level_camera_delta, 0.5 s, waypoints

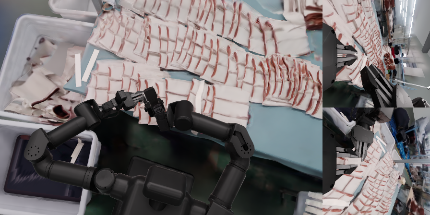R -55 1122 296, -31 72 62, 90 0 45, 23. L -89 1180 330, 83 35 43, 46 0 -89, 10. Camera 1454, 0 98 22, 100 0 0

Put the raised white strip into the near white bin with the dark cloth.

R561507509502506503537 L445508476495485505490
